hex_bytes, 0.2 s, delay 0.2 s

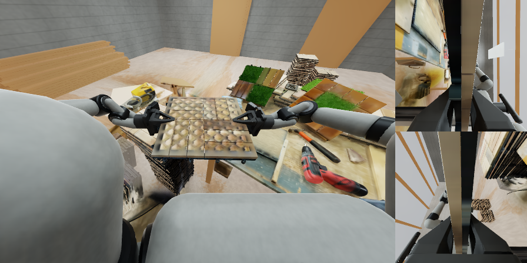R 147 307 341, -100 1 -1, 1 100 3, 23. L -97 305 343, 100 1 1, 1 -100 -4, 23. Base. Camera 543, 0 72 69, 100 0 0

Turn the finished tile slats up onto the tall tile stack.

8057FD803800800800FFF800800800800800800FFF83B84B840
